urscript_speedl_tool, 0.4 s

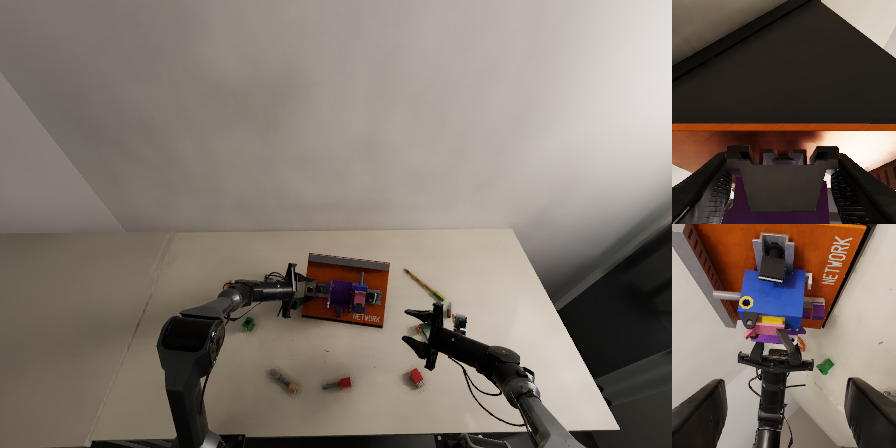R 208 742 319, -70 43 57, -9 74 -67, 68. L -72 837 476, 76 54 37, 10 -65 75, 58. Camera 926, 2 74 67, 100 -2 0

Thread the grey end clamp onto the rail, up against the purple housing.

speedl(in_tool([0.000, 0.000, 0.000, 0.00, 0.00, 0.00]), a=5) # right
rq_move(79) # right
speedl(in_tool([-0.037, 0.001, 0.041, 0.00, 0.00, 0.01]), a=5) # left
rq_move(113) # left
